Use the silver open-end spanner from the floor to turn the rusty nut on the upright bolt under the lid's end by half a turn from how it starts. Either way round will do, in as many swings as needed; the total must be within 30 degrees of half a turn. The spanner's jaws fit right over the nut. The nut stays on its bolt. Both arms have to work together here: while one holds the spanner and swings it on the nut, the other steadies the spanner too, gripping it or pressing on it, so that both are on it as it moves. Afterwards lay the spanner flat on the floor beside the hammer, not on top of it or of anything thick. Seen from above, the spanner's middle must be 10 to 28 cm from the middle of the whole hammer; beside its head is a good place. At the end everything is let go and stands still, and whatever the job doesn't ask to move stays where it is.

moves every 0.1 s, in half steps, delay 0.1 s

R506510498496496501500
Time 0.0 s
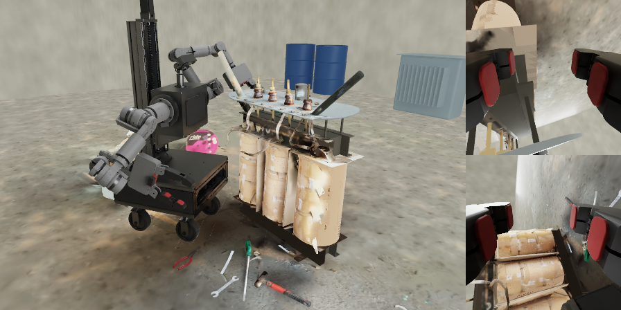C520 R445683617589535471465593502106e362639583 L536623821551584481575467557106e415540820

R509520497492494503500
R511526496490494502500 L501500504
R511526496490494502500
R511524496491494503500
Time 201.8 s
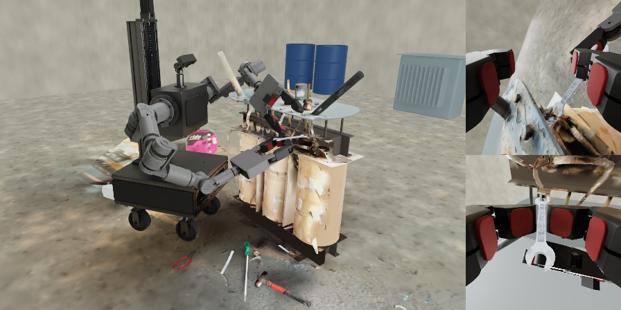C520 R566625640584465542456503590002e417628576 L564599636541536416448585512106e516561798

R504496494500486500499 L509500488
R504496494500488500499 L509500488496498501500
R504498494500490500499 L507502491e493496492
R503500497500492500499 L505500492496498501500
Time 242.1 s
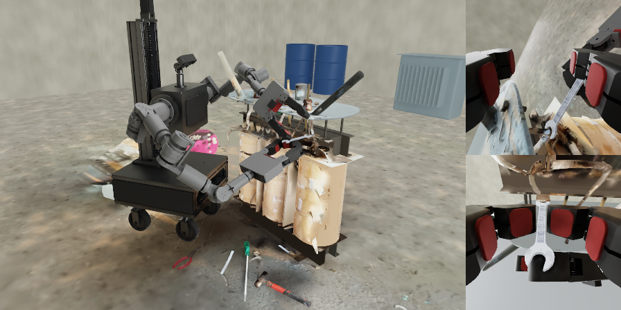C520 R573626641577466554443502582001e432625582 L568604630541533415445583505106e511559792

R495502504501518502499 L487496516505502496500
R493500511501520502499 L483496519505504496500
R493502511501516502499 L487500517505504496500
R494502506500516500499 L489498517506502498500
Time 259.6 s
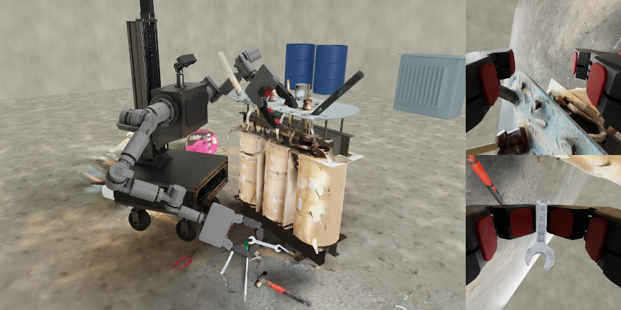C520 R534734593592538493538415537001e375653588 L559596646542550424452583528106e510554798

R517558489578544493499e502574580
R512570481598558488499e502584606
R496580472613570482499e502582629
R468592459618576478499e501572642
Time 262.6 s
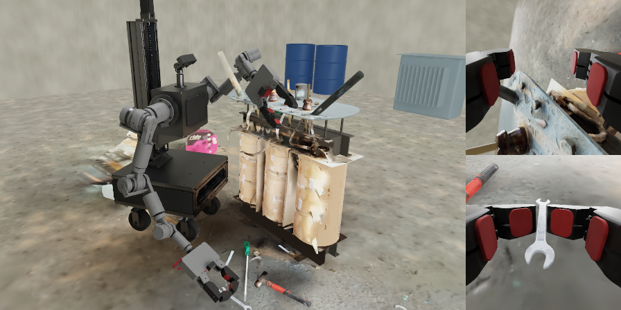C520 R501791571571549450442501418001e385680647 L559596646542550424452583528106e510554798

R500504500
R502502499
R500504500
R500504500
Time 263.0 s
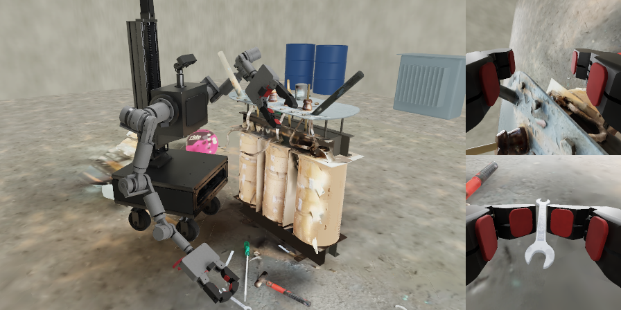C520 R501791571571549450442501418001e386681646 L559596646542550424452583528106e510554798

R500506500
R500506500
R500504500
R500504500
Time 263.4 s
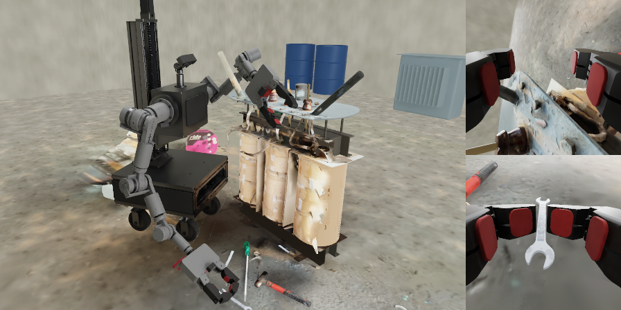C520 R501792571571549450442501418001e388681646 L559596646542550424452583528106e510554798

R500504500
R500506500
R500506500
R500504500
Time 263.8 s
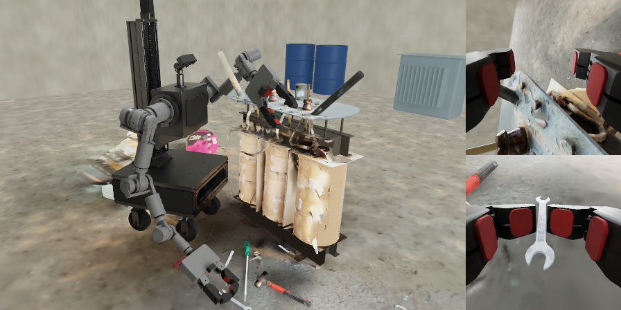C520 R501793571571549450442501418001e389681645 L559596646542550424452583528106e510554798

hold
hold
hold
hold
R500500500500500500540
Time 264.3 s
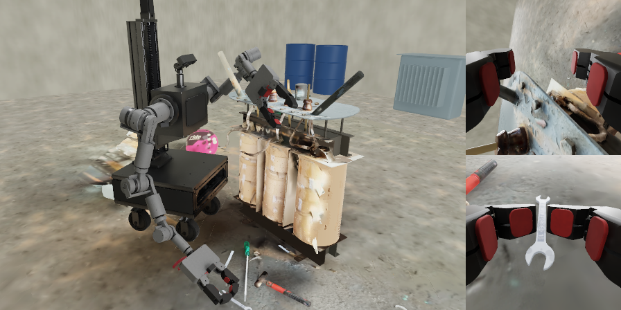C520 R501793571571549450442501418001e390681645 L559596646542550424452583528106e510554798

R500500500500500500540
R500500500500500500540
R500498500500500500510
R500498500500500500507
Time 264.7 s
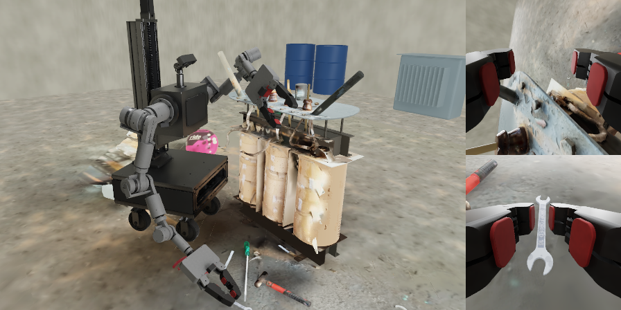C520 R501793571571549450442501418051e389681645 L559596646542550424452583528106e510554798

R500498500
hold
R500498500500500500508
R500496500
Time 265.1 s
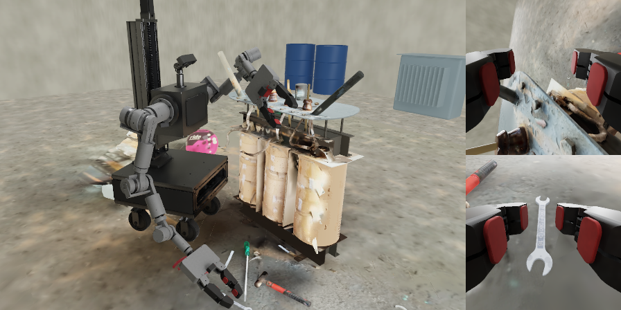C520 R501793571571549450442500418057e389681645 L559596646542550424452583528106e510554798

hold
R500486500500500500506
R500476500
R491450505
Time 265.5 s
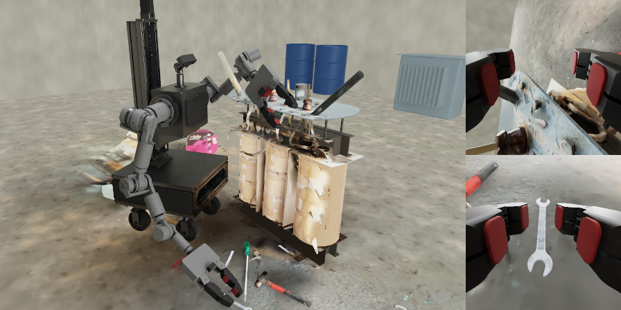C520 R501791571572549450443500418051e386680647 L559596646542550424452583528106e510554798

R484430510500502500506
R473416518
R466408523
R463410528501500502505
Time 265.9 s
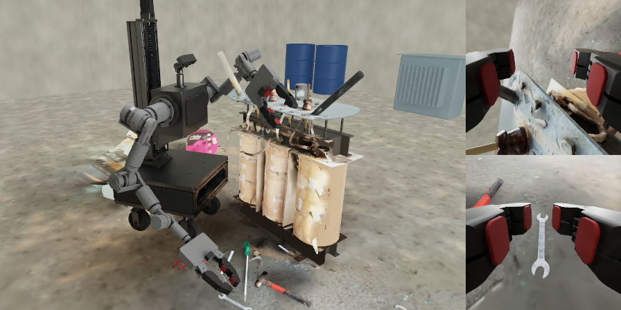C520 R498775573571548449442500419051e371677652 L559596646542550424452583528106e510554798

R461412527
R475452518
R490490508503500501505
hold
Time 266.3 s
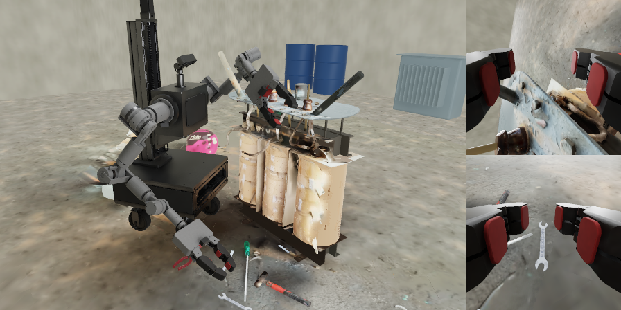C520 R493761577571549449442500419056e358672655 L559596646542550424452583528106e510554798

hold
R500498500499500498506
hold
hold
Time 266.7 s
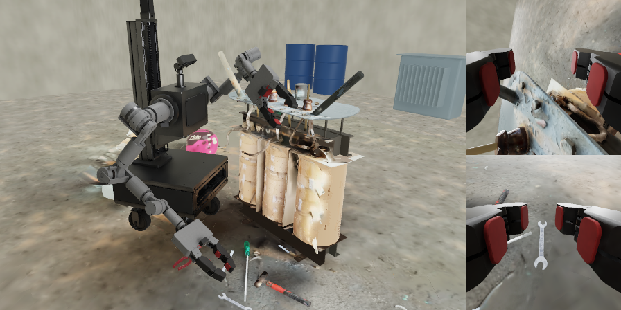C520 R492761577571549450442501419052e357672655 L559596646542550424452583528106e510554798

hold
hold
hold
hold
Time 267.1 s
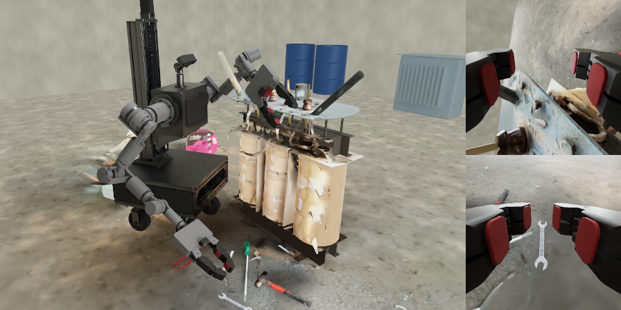C520 R492761577571549450442501419052e357672655 L559596646542550424452583528106e510554798

hold
hold
hold
hold
